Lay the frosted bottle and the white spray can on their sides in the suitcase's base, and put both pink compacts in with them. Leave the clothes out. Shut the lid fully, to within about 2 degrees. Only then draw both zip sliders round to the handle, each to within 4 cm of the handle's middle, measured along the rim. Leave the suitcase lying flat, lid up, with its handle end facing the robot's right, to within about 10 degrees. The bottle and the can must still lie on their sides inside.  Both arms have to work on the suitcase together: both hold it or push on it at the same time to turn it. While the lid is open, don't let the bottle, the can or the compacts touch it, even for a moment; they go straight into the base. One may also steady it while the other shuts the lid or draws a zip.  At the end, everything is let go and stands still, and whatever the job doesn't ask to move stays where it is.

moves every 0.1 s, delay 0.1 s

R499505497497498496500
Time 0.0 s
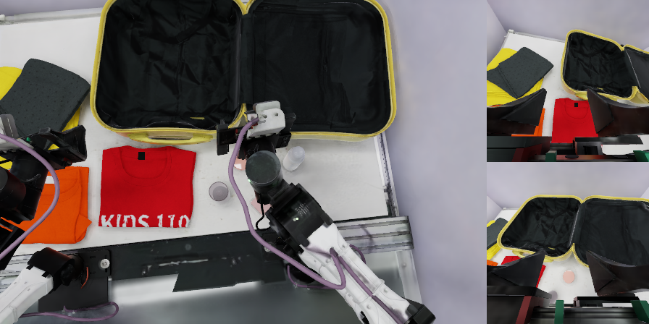C579 R499660311477525594597514520090 L403659303498527596597477508091

R498511494495496492500
R495516490491492487500
R493516487490488483500
R490513484489485481500
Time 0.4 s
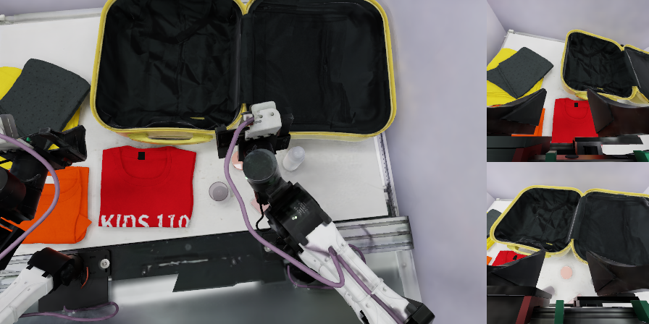C579 R499665309477533592597508522090 L403659303498527596597477508091

R488509483489484480500
R488508483489483480500
R489509483489483479500
R492510482489483480500
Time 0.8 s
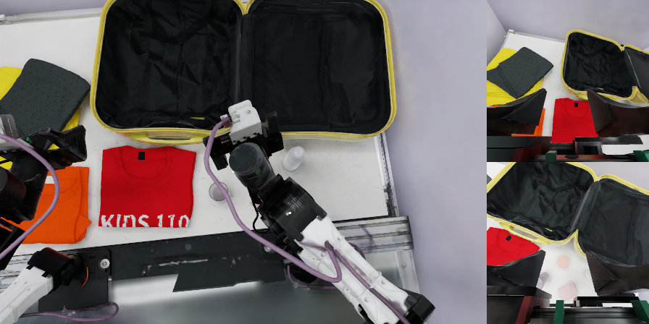C579 R495669305472548583593494535090 L403659303498527596597477508091

R493510481489483480500
R493510481489483480500
R493509481489483480500
R494509481488483480500
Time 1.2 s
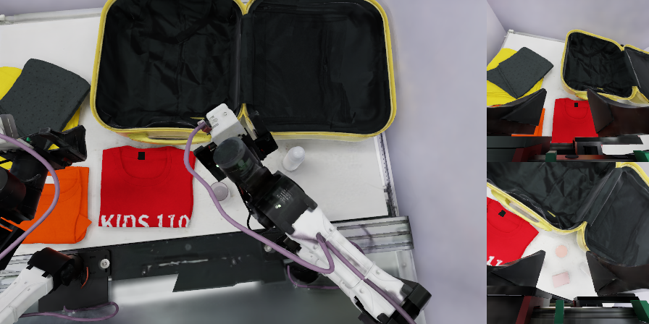C579 R492674300471563572584482551090 L403659303498527596597477508091

R496509482488483480500
R497508482488483480500
R497508481488483480500
R497508480488483481500
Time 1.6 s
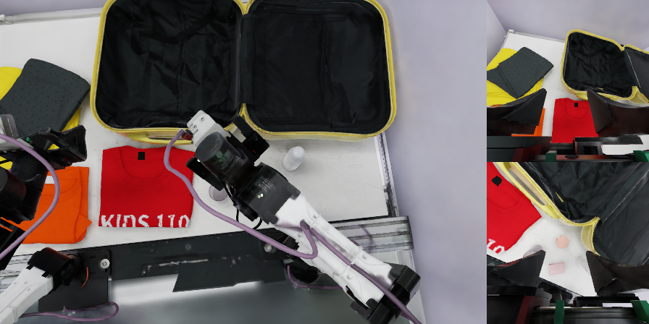C579 R490678295474577558571474566090 L403659303498527596597477508091

R498508480488483481500
R499508481488483481500
R499507481488483481500
R499507481487482481500
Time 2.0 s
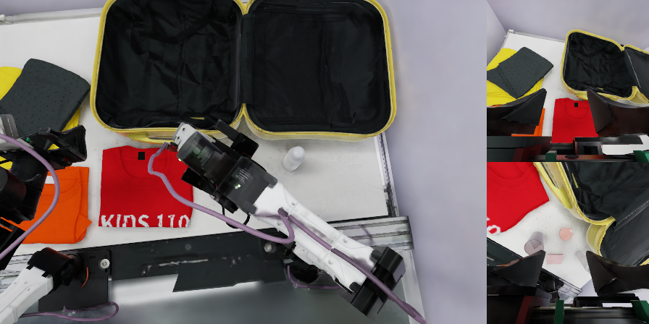C579 R489682290482588545554471579090 L403659303498527596597477508091

R500506481487482480500
R501506481487483480500
R501506480487483480500
R501506481487483481500
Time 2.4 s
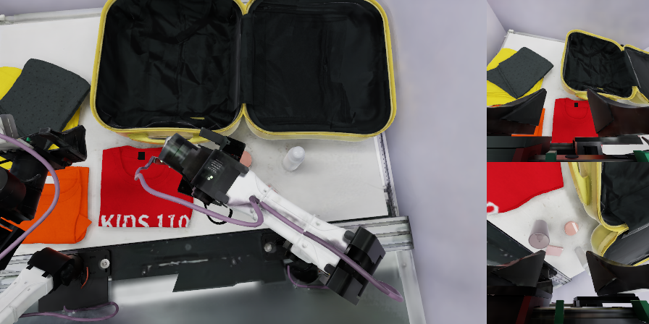C579 R487686285492595531536473590090 L403659303498527596597477508091

R501505481487483481500
R501505482487484481500
R501505482487484481500
R502505482487484481500
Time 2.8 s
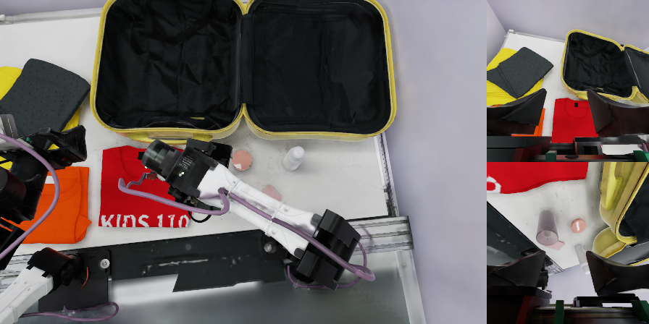C579 R485690281506598520517480596090 L403659303498527596597477508091

R503504484487485482500
R503501486489488486500
R504499488491490487500
R505498489492491488500
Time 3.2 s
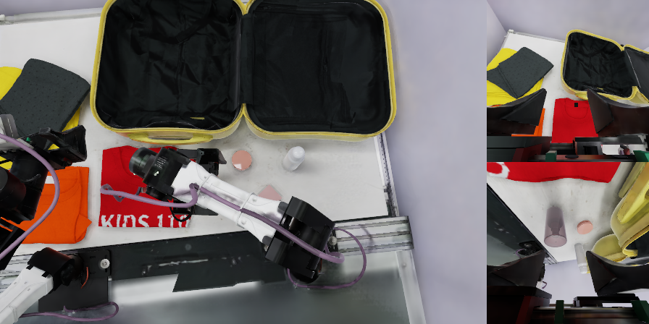C579 R484693278518598511503488599090 L403659303498527596597477508091

R504498489492491488500
R504498490492492489500
R505498490493492490500
R505497490493493490500
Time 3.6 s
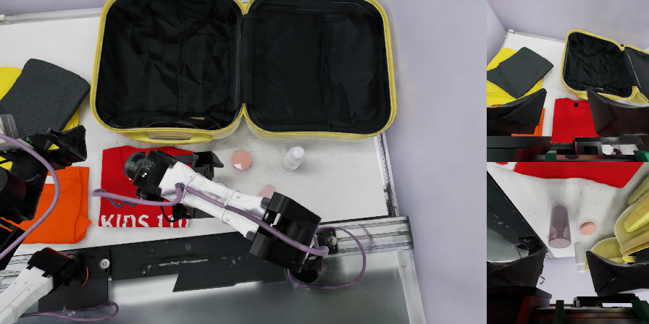C579 R483695276525597507495494600090 L403659303498527596597477508091

R506496492494494492500
R505494494496496494500
R506493495497497495500
R506493495497498496500
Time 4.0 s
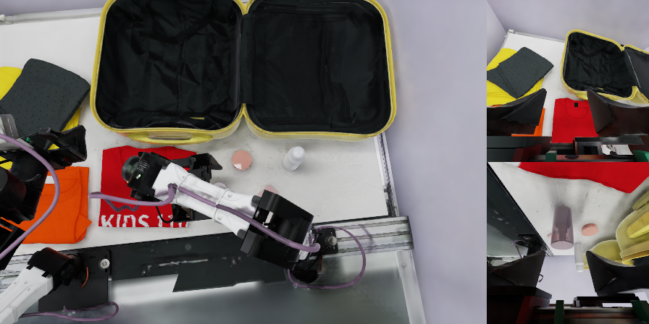C579 R483696274529596506491497600090 L403659303498527596597477508091

R506493495497498496500
R506493496497498496500
R505494496498498496500
R504496497498499497500
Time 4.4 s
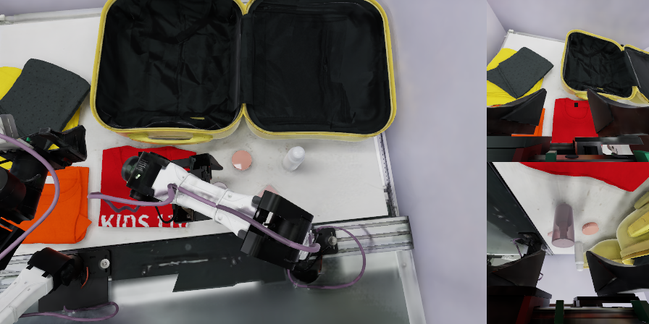C579 R483695274530595505490498599090 L403659303498527596597477508091

R503499498
R502500499
hold
hold
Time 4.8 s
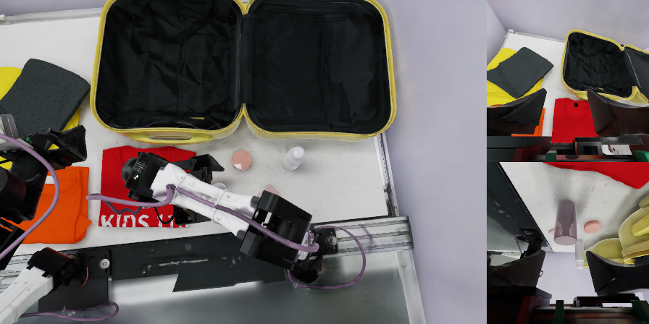C579 R484694273532595504489500599090 L403659303498527596597477508091

hold
R500509502502501498500
R500517503504501495500
R502527502504501490500
R503533502504500488500
R505533501504501488500
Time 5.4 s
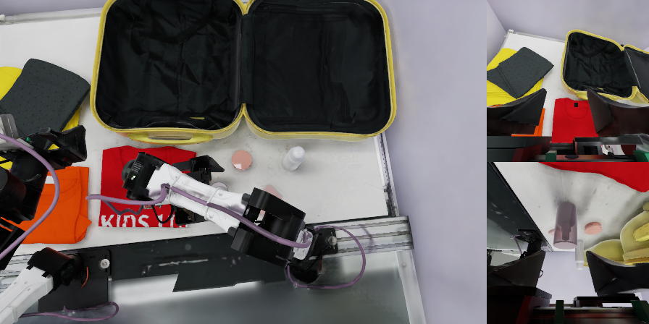C579 R485698273538592503488501599090 L403659303498527596597477508091

R505526502505501491500
R504520502505501494490
R504517502505501496490
R504515501504501496493
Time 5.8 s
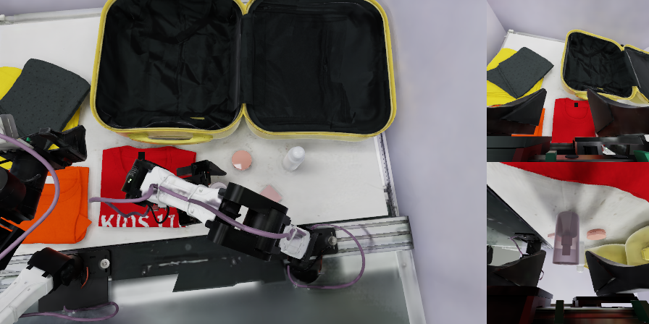C579 R485705273547588504488502599084 L403659303498527596597477508091

R504515501504501496500
R504514501503500496500
R504511501503500497500
R504511501503500498495
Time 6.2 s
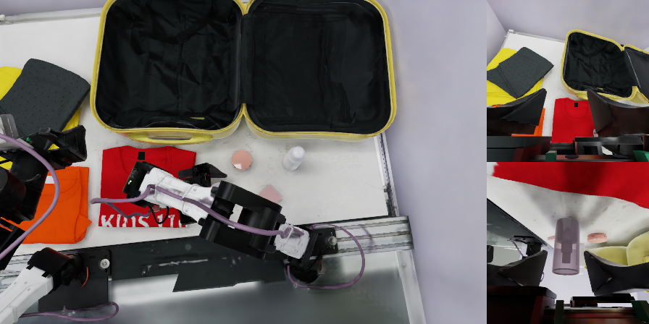C579 R486709272549587504489502599081 L403659303498527596597477508091

R504511502503500499495
R504510502503500499500
R504508502503500498500
R504506502503500498500
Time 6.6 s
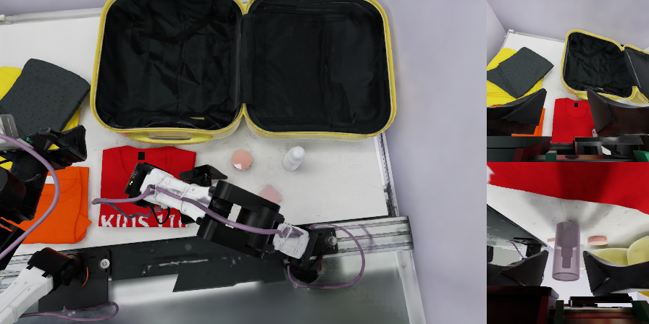C579 R486711272550587504488502599076 L403659303498527596597477508091

R504505502503500498460
R504504502503500499460
R504504501503500499471
R503504501503500499488
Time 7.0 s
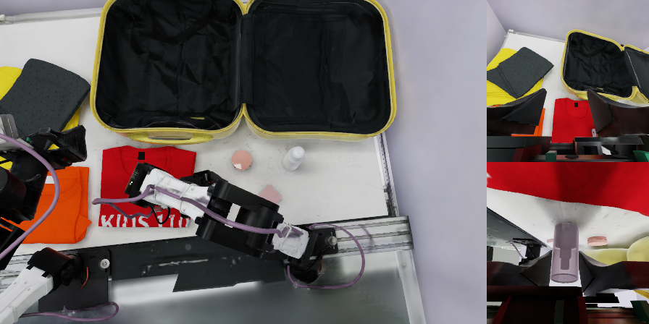C579 R486711273550586504488502599048 L403659303498527596597477508091

R503504501502501499488
R502504501502501500488
R501504500
R500504500
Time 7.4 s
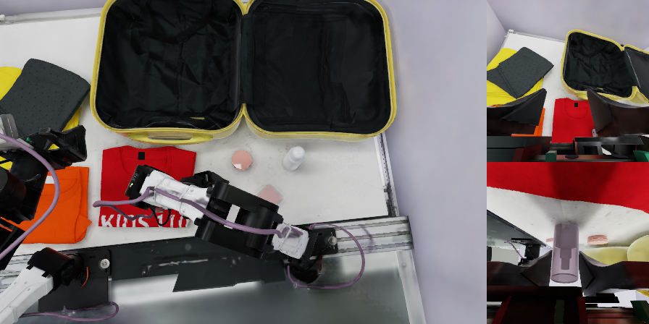C579 R487711273552585506488500599048 L403659303498527596597477508091

R499504500
R498504500
R498504500
R498504501
R498504501
R498504500
R498504500
R498504500
R498504500
R498504500
R498504500
R500496499499501501490
R503488498499501499490
R501475500499502501490
R499463501500502502490
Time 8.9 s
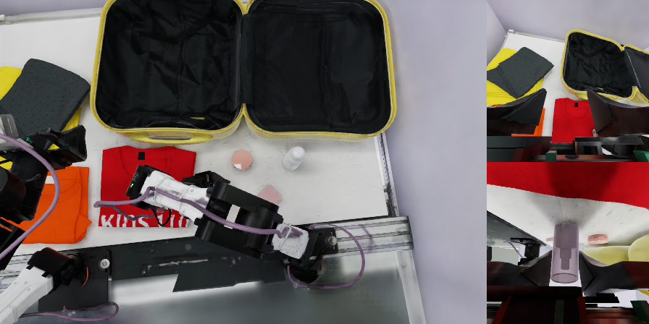C579 R488711273553585507488500599048 L403659303498527596597477508091

R491455509502504509490
R483452515505505516490
R481452521507508522490
R481454525508509524490
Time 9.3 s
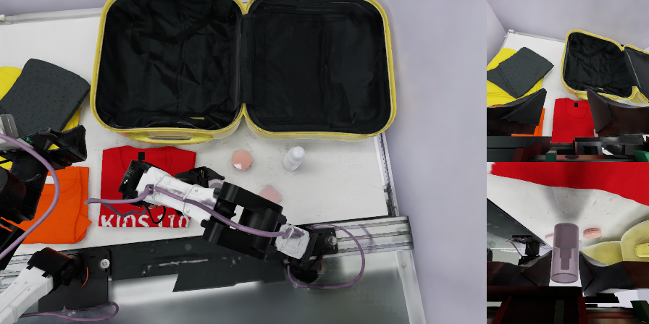C579 R483704275545589509490496599048 L403659303498527596597477508091

R480456527508510525490
R477457528508510526490
R474457529508510528490
R471457530509510530490
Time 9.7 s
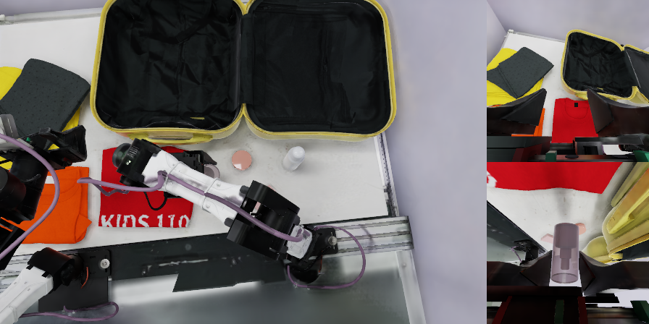C579 R477694284528595513500486599048 L403659303498527596597477508091

R469456532510510531490
R467455534511510532490
R466457537511509532490
R465459540511509532490
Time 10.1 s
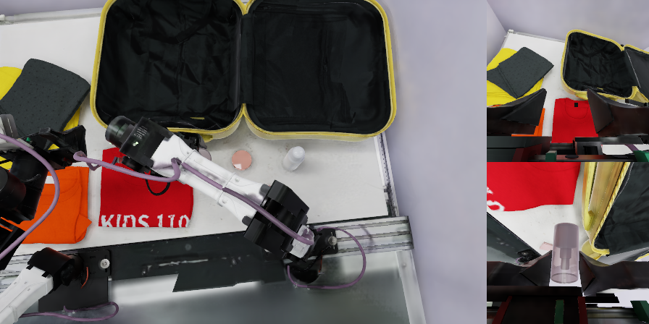C579 R471686293508598519513480597048 L403659303498527596597477508091

R471465532509507526490
R469470535509507526490
R467474538509507526490
R466477540509507525490
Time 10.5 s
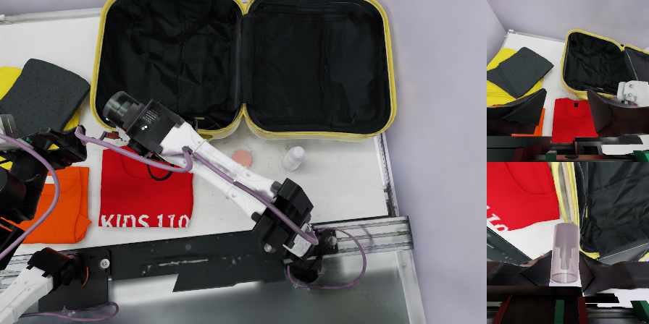C579 R465681302492597525525478594048 L403659303498527596597477508091

R464482546509508525490
R461488548509507524490
R459494550509507524490
R466491540508505520490
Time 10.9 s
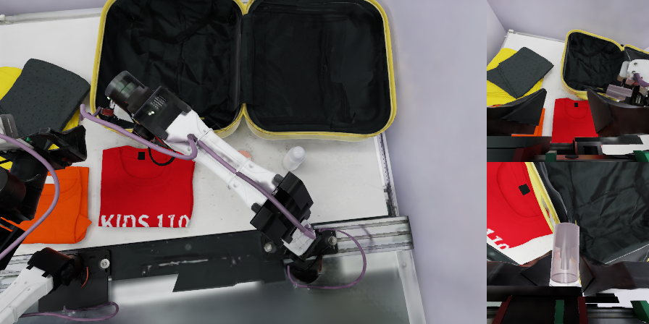C579 R459681312480593531536478591048 L403659303498527596597477508091

R466490541508505521490
R465490543508506522490
R462493550509507523490
R468492544508506520490
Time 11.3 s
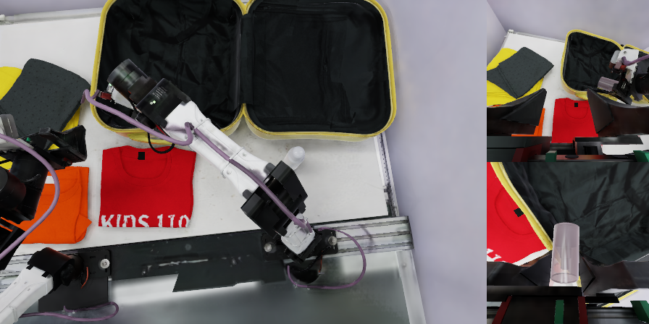C579 R453685320473590535543479588048 L403659303498527596597477508091

R467491545509505521490
R465487547510505523490
R461488552511506525490
R467488546510505522490
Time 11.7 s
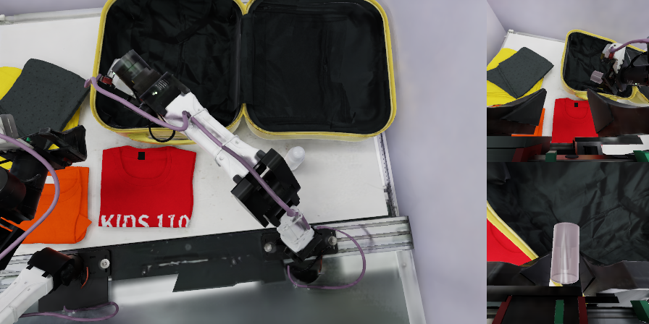C579 R447690330466586539551482584048 L403659303498527596597477508091

R467490546510505521490
R467489548510505522490
R464490553511505524490
R470486546510504521490
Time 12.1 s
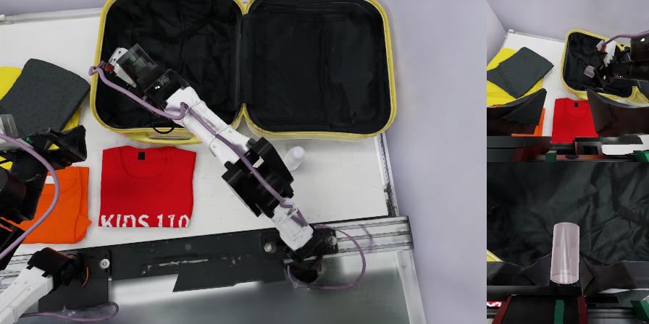C579 R442697339461581543558485580048 L403659303498527596597477508091

R470483549512504523490
R467477551513505525490
R462477557515505528490
R468477549513504524490
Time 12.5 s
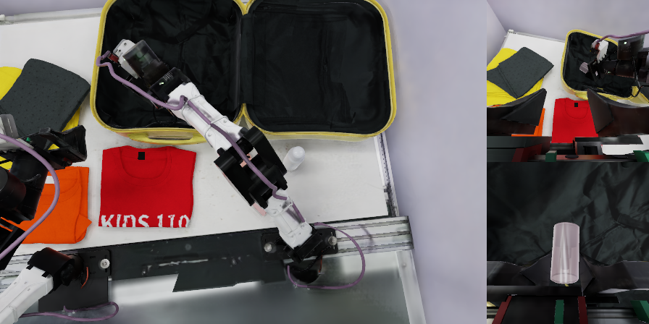C579 R438703348455575548564490576048 L403659303498527596597477508091

R469479550514504524490
R469475551515504525490
R468472553516504527490
R474476546514503523490
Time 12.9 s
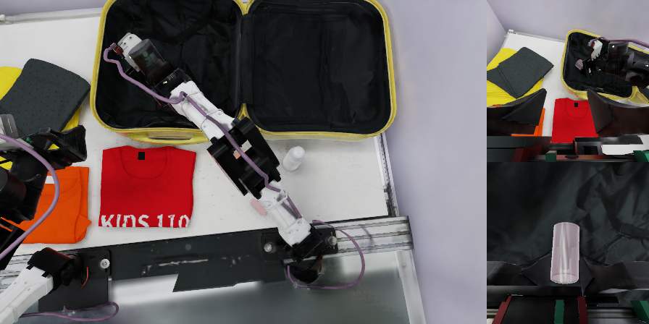C579 R433710357449568553570495572048 L403659303498527596597477508091

R480478537512502518490
R484478529510501514490
R486479523509500511490
R489482519508499510490
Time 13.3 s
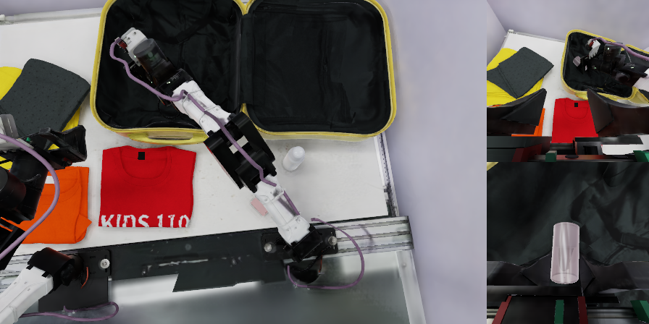C579 R429713363445560558572499569048 L403659302498527596597477508091

R492485516507499508490
R493488515506499507490
R494490513505499507490
R495492512505499506490
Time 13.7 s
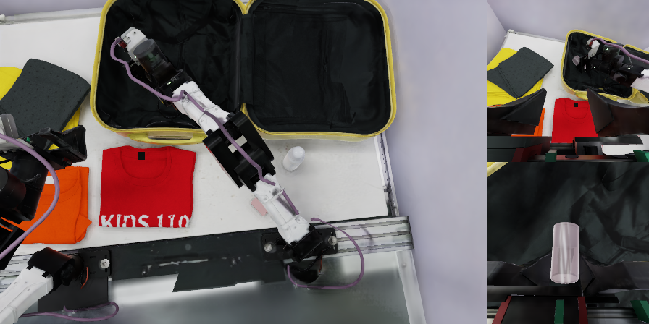C579 R428713365444558560573499569048 L403659302498527596597477508091

R496495511504499506490
R497498510504499505490
R497498510504499505520
R498497510503499504520
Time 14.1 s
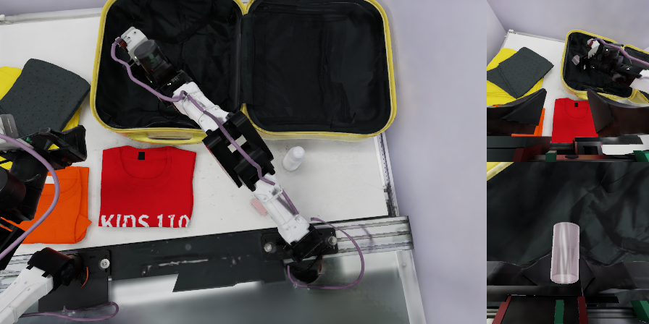C579 R428713365443556561573500569049 L403659302498527596597477508091

R498497509503499504518
R499498508502498503500
R498498507502498503500
R498498507502498503500
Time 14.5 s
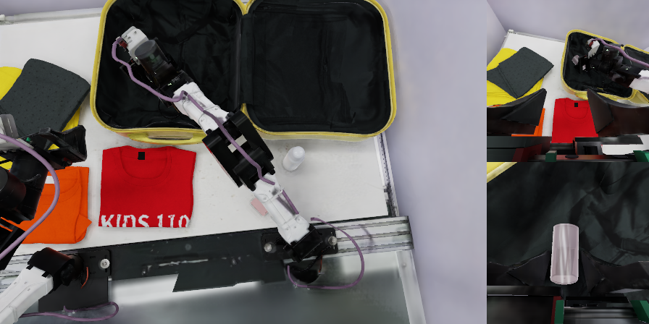C579 R427713366443555561573500568067 L403659302498527596597477508091

R499498507502499502500
R499497505
R500498504
R500498502
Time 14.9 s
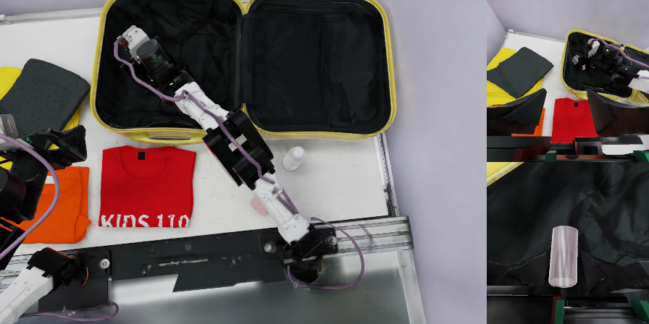C579 R427713367441553561572501569067 L403659302498527596597477508091

R500498502
R500498501
R500498501
R500498500
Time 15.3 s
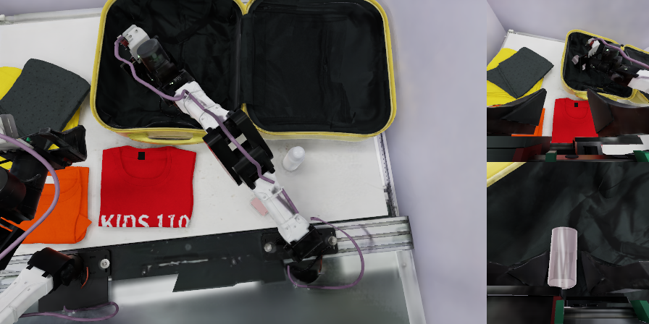C579 R427713367441552561572501569067 L403659302498527596597477508091

R501498500
R501498499
R501498499
hold
R501498500
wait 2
R502494497499500499500
R504489495497499497500
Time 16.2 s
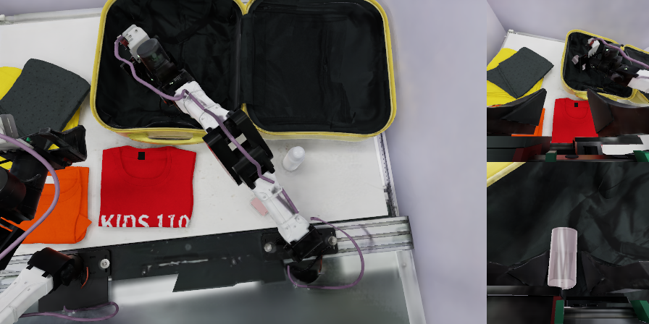C579 R427713367441553561572500569067 L403659302498527596597477508091

R510476491497497494500
R514464487498494491500
R523457481500490487500
R528450477503486485500
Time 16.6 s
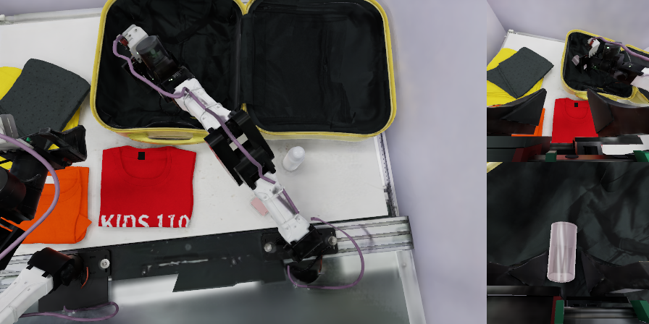C579 R430713365444560557571499571067 L403659302498527596597477508091

R521451482505487490500
R524452481506486490500
R527461478505486488500
R526473477504487488500
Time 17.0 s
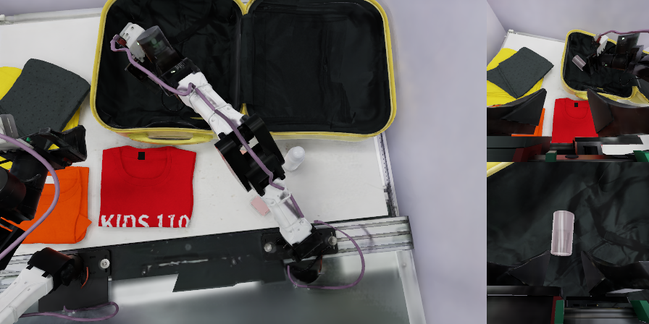C579 R438704360447567551561489578067 L403659302498527596597477508091

R529473475503486488500
R530470474504485488500
R528469477504486490500
R530467476505486489500
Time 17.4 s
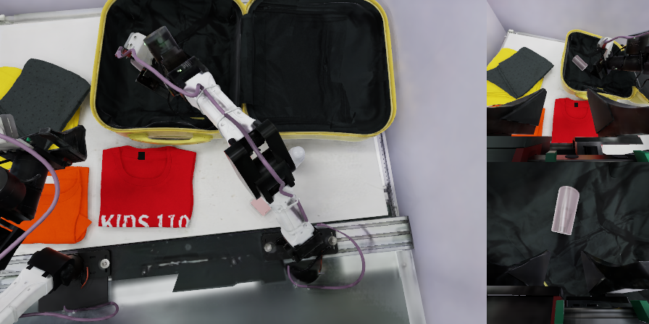C579 R447701353452575545549481585067 L403659302498527596597477508091

R531467475505485489500
R528472476504486489500
R531473474503486488500
R533473474503485488500
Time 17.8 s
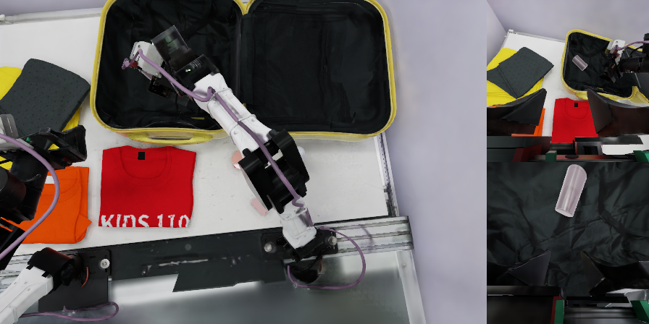C579 R457695347456580540536475590067 L403659302498527596597477508091

R532477474503486488500
R535475473503486488500
R535475473504485487500
R534478475504487488500
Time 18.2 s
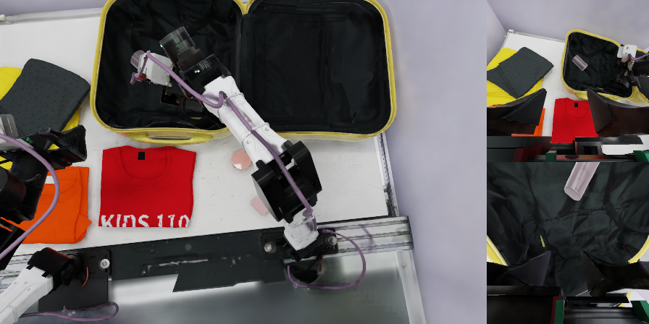C579 R466690340462586535520471594067 L403659302498527596597477508091

R536478474504486487500
R538479474503486486500
R535481476503487487500
R538482474503486486500
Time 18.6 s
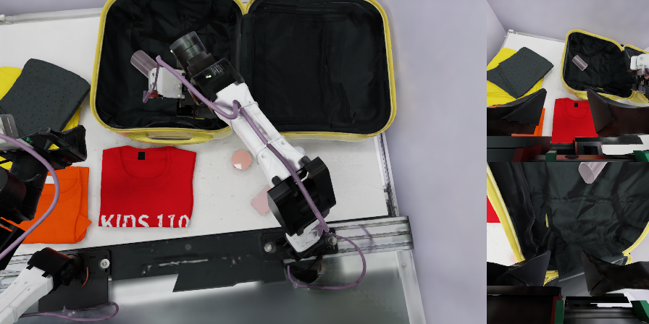C579 R476685333468590531504468595067 L403659302498527596597477508091

R539483473503485485500
R536485475502486487500
R537486475502486486500
R540488474502485485500
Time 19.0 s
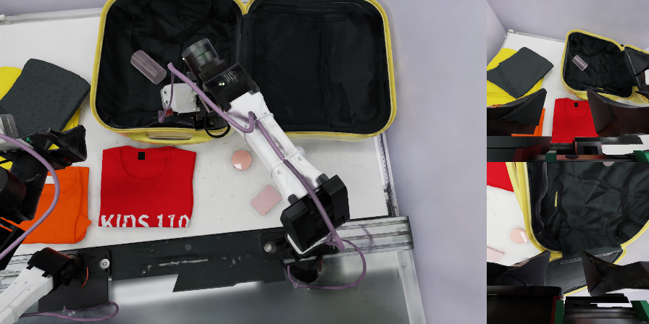C579 R486681326476593529488468594067 L403659302498527596597477508091

R535492477501487486500
R537492475501486485500
R538493476501485484500
R534495478501487486500
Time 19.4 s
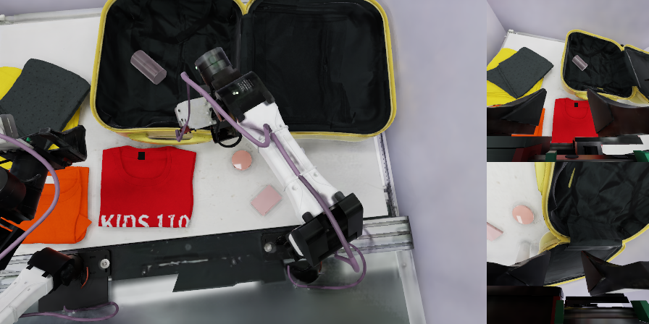C579 R496679320485595526472470591067 L403659302498527596597477508091

R537495476500486485500
R538495476500485484500
R533497479500487486500
R536497477500486485500
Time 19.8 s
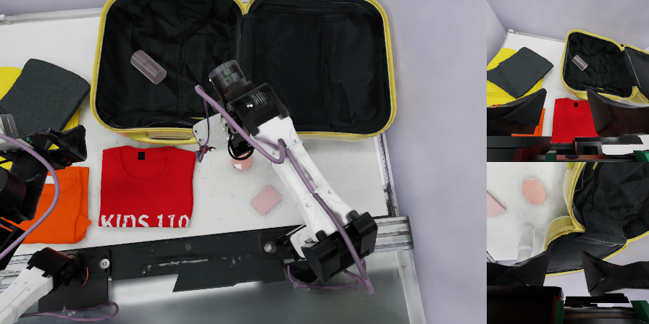C579 R506678313494597524457476587067 L403659302498527596597477508091

R538497476500485484500
R533499479499487486500
R535500478499486485500
R533502480499487485500
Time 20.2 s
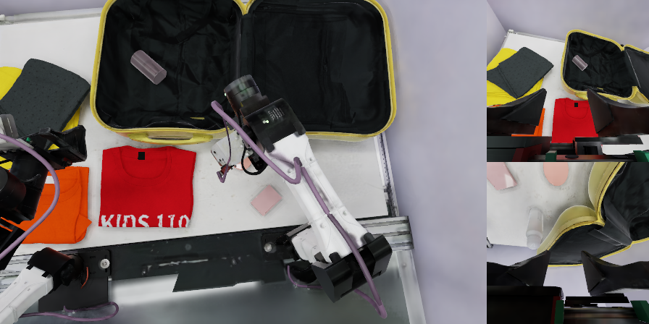C579 R516677308503597524444482581067 L403659302498527596597477508091

R531505481498488485500
R528505482498490487500
R523506485499491489500
R521508485499493490500
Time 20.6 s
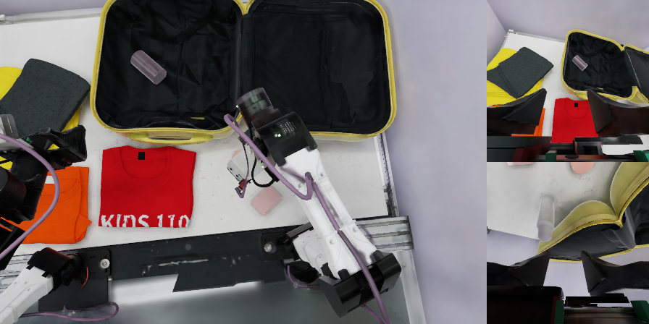C579 R524679303512597523435490575067 L403659302498527596597477508091

R518507487499494492500
R515505490499495493500
R512504493499497494500
R511504493499497495500
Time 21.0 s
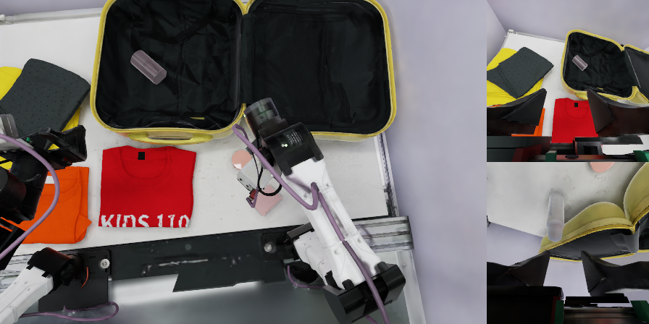C579 R529680300516596523430494572067 L403659302498527596597477508091

R511505492499497495500
R512505491499497495500
R512505491499497494500
R510504493500498495500
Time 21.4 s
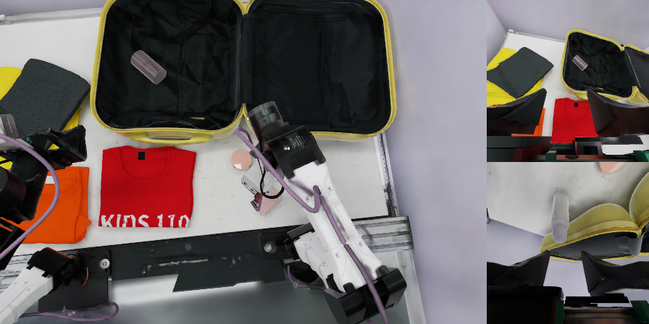C579 R531681298518596522429497570067 L403659302498527596597477508091

R508504494500498496500
R506502496500499497500
R505501497
R504501498
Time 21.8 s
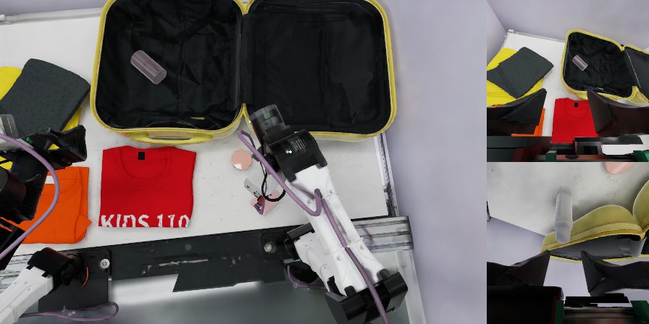C579 R532682297519596522427499569067 L403659302498527596597477508091

R504501498
R504501498
R503501498
R501501499
